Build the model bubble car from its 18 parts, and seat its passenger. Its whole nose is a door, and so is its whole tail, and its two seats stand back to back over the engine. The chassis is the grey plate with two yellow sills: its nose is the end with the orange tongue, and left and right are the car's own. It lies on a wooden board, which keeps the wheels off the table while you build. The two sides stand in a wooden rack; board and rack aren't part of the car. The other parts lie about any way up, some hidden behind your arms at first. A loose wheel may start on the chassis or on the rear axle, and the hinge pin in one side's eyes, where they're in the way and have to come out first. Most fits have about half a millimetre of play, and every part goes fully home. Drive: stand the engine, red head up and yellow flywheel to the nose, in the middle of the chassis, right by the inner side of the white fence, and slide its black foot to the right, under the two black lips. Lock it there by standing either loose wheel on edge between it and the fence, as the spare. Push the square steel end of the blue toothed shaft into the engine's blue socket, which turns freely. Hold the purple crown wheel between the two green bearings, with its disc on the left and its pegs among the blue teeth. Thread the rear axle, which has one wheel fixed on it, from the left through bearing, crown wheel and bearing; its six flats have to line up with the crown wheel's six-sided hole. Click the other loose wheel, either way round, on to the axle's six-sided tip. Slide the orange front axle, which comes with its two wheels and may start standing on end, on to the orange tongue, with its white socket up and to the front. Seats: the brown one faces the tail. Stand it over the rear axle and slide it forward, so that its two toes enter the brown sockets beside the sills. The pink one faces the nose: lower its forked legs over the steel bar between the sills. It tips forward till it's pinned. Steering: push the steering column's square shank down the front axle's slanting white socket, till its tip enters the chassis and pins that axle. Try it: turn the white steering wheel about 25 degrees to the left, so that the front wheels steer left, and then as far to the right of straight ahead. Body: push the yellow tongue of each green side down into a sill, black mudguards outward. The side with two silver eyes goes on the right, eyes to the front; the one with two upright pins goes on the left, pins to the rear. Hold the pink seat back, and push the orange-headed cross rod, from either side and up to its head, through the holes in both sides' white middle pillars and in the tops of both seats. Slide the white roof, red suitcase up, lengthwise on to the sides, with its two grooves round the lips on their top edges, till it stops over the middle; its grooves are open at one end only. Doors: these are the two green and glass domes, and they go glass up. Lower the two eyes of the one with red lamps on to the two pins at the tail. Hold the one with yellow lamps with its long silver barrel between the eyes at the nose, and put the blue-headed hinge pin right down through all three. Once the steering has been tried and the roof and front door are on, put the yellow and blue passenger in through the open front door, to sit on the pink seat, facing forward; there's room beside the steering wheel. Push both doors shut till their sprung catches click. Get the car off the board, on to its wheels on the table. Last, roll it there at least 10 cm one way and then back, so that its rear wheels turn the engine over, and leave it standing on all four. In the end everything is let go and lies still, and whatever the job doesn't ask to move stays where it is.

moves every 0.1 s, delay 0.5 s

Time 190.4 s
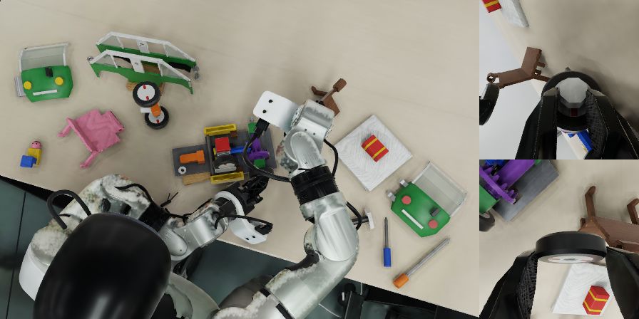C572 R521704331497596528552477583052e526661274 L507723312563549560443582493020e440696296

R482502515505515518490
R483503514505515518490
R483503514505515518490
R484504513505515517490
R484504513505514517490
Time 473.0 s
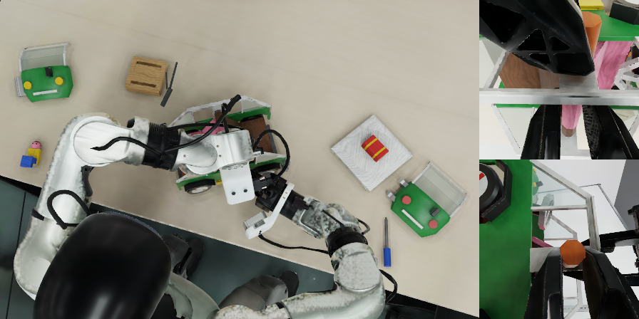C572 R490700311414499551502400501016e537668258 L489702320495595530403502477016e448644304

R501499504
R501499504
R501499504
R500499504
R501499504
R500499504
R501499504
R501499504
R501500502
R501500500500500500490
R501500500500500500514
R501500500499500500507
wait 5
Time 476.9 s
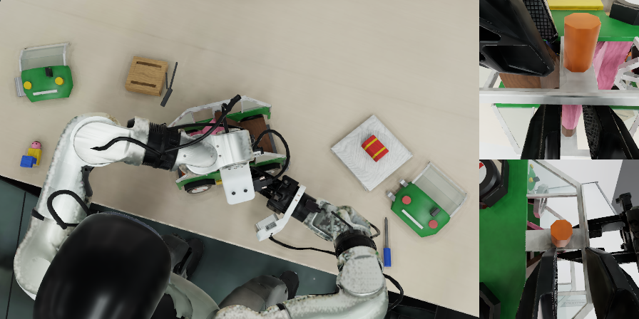C572 R496698310415498552502400500022e537666256 L489702320495595530403502476016e448644304

R499506495
R499506495
R499506495
R499505496
R500503498
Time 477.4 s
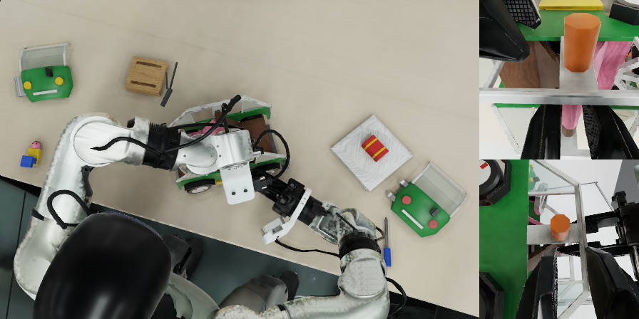C572 R498698309415498552502400500022e538666255 L489702320495595530403502477016e448644304

R500502499
hold
hold
hold
L500500500500500500514
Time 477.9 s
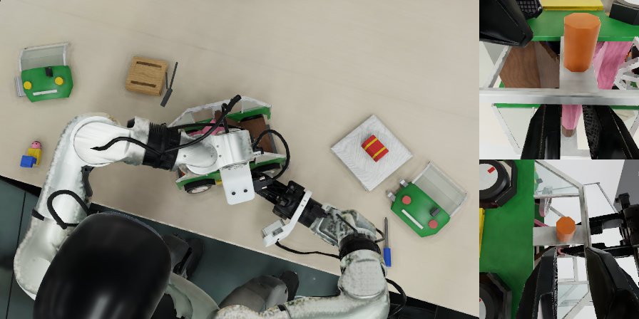C572 R498700308414499551502400501022e538666255 L489702320495595530403502477016e448644304

L500500500500500500509
L500500500501500500506
L501497503
L501497503
L501497502
L501497502
L501497502
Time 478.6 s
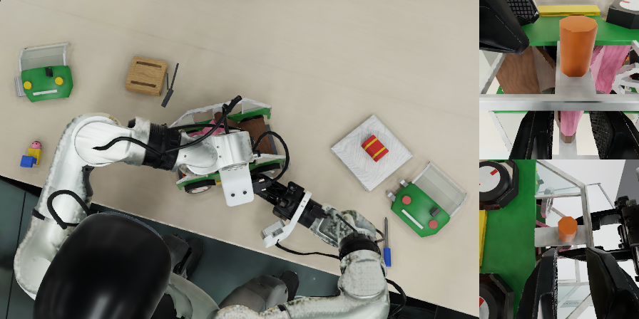C572 R498700308414499551502400502022e538666255 L489703319494596528403501477025e448644304

L501498501
hold
hold
hold
L501489497
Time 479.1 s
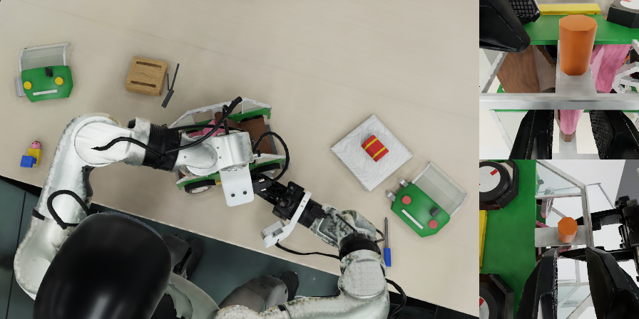C572 R498700308414499551502400502022e538666255 L489702319494596529403501477025e448644304

L502479494
L504475489497500499500
L505477486494500497500
L511481482489500492500
L516484478485500488500
L517487479482499485500e491497502
L516488482482499483500e488499504
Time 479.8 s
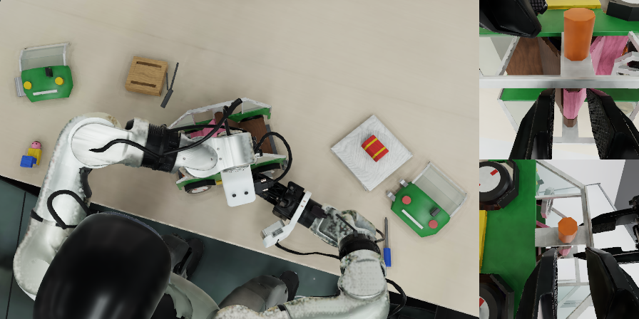C572 R498700308414499551502400502022e538667255 L490697318495595531402502478025e448641303

L513488487482498482500
L512488489483498481500
L508489494484498482500
L506489497485497481500
L501488503486495481500
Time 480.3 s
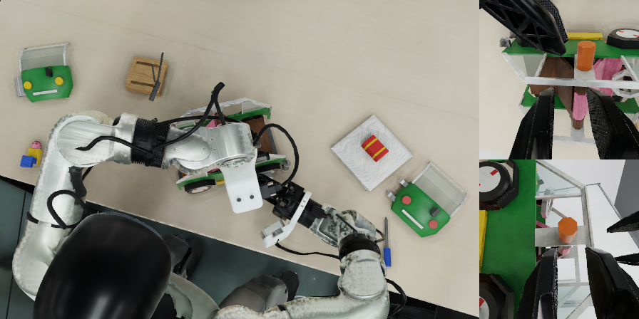C572 R498700308414499551502400502022e538667255 L495690310508599514403511477025e445639303

L497488506487494480500
L490489513490491481500
L484490518493489482500
L478492521497488486500
L476495521501488489500
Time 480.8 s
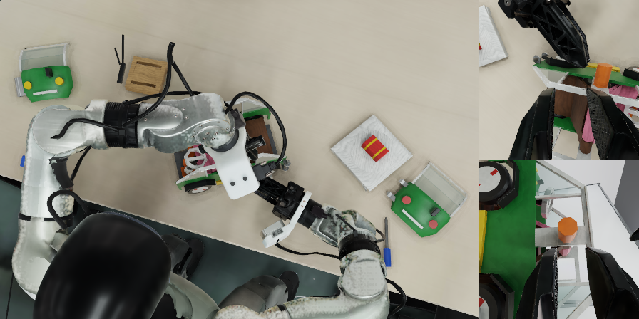C572 R498700308414499551502400502022e538667255 L498685309535593493411531466025e436642306

L477497518502490491500
L475500518504490494500
L473501519507490497500
L471502520508489498500
L469506519509489500500e476508488
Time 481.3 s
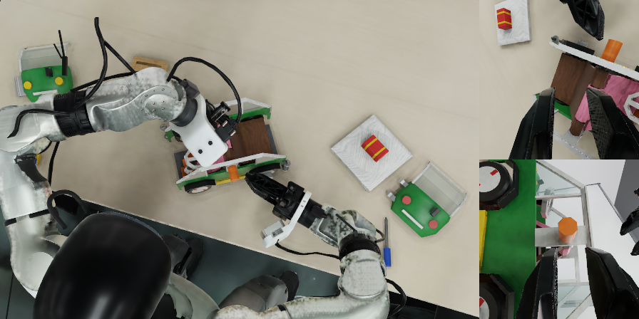C572 R498700308414499551502400502022e538667255 L490682319558581494429547447025e420646307

L467508518510489502500e477509487
L471504516511491502500
L472502514512492502500
L473505511511493502500
L475507509509494503500
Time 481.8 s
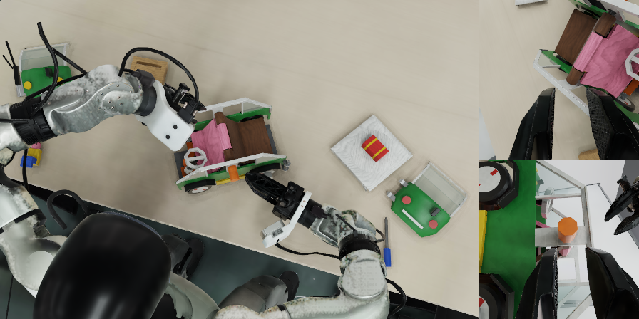C572 R498700308414499551502400502022e538667255 L477682329563576512443557440025e407648302

L480507507507495503500
L489505503504498502500
L492507502502499501500
L492509501501499501500
L491510501
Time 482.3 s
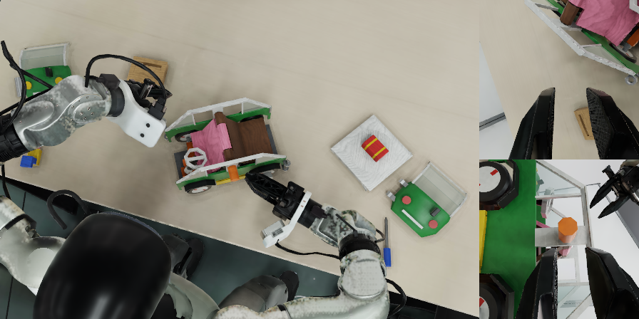C572 R498700308414499551502400502022e538667255 L463684336557574534450565443025e398650296

L493508500501499501500
L494508500
L493508501501499501500
L493508501
L494506500
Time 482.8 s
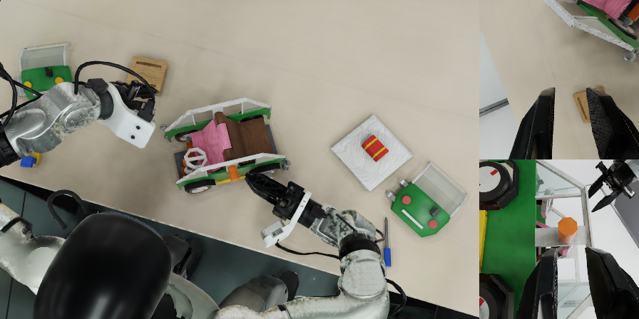C572 R498700308414499551502400502022e538667255 L457686338554574541450567445025e395650293

L497505499
L498504499
L499503499
L499503499
L499503499
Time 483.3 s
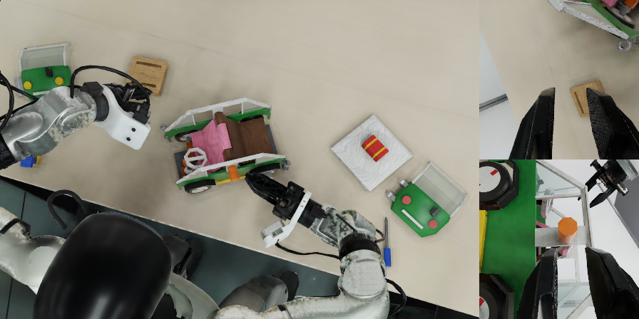C572 R498700308414499551502400502022e538667255 L454688339552573543450568446025e394651291

L499502499
hold
hold
hold
hold
hold
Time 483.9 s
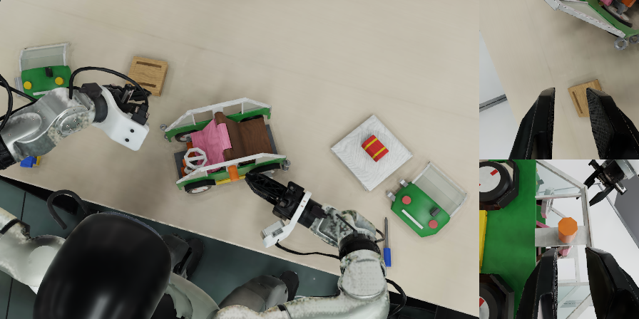C572 R498700308414499551502400502022e538667255 L454689339552573543450568446025e393651291

R502496501499506506500
R504492502498512512500
R508487504497516516500
R509484506498516517500
R512484507498516517500
R514485507497516517500
R517486507497516518506
R519487507497516518506
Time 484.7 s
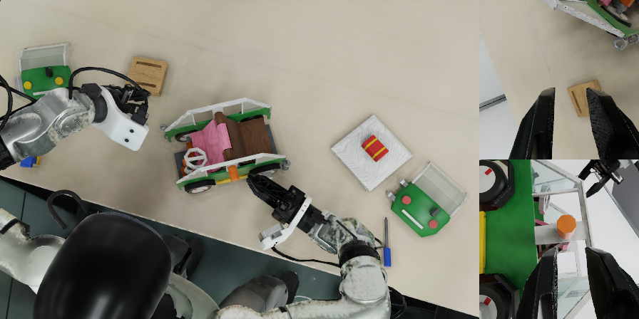C572 R499700307419495558510401505022e538667253 L454689339552573543450567446025e393651291

R521489507497517518510
R523489508497517517507
R523491508497517517510
R524492508497516517507
R526495507497516518511
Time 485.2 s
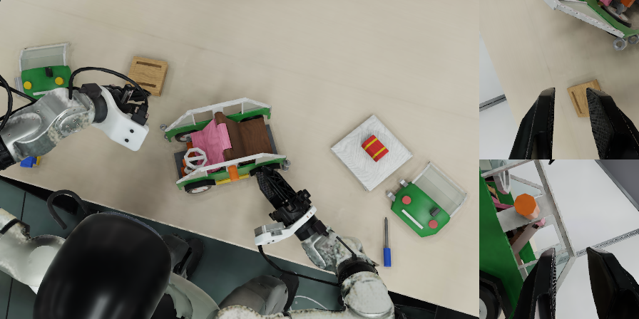C572 R505694310441479578538408505027e539668248 L454689339552574543450567445025e393651291

R527496507497517518508
R527497507497516518511
R526498507497516518508
R527501507497516518511
R526502506497516518508
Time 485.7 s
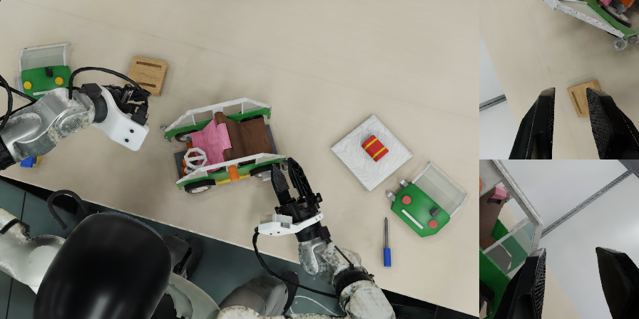C572 R514692313466473590558419498041e540669246 L454689339552573543450567445025e393651291

R527504506497516518509e499508496
R527505506497516518506e499508497
R526506507497516518508
R525506508497516517506
R525510506497516518505
